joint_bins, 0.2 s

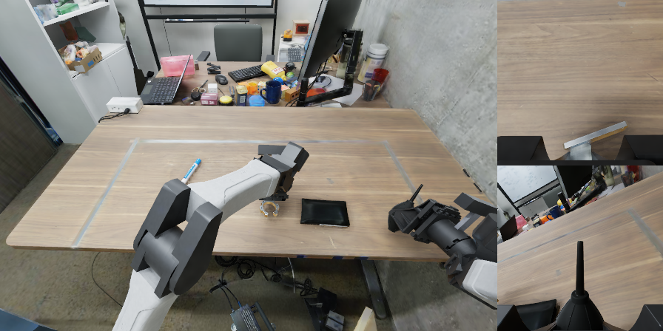R joints -38 94 33 37 -45 9, 366 -378 90, 95 15 -28, 2 -91 -42, 40. L joints -38 134 110 -36 -26 -32, 456 -38 41, 62 7 -78, 3 -100 -6, 22. Camera 27 13 633, 69 2 -72, 2 -100 0

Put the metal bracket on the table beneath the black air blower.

128 128 128 128 128 128 51 115 126 124 123 118 112 0
